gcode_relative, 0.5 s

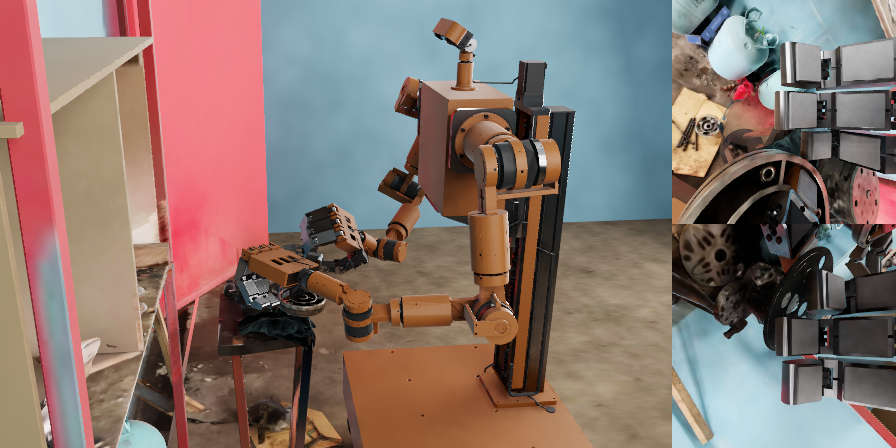R 415 -51 145, 75 -18 -63, -62 13 -77, 0, tips -135 -64 119, -111 -68 89, -71 -82 98, -52 -109 87. L 501 159 120, 1 0 -100, 100 4 1, 0, tips -140 70 116, -118 89 111, -67 85 94, -46 110 85. Camera 509 1779 923, -9 -93 -34, -100 10 0

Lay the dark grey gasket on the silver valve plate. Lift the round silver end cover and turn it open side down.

T1 G91 G1 X19.7 Y11.0 Z14.3 A-0.1 B0.0 C-0.1 S0.0
T2 G91 G1 X-5.4 Y14.1 Z17.3 A-0.1 B0.0 C-0.2 S0.0
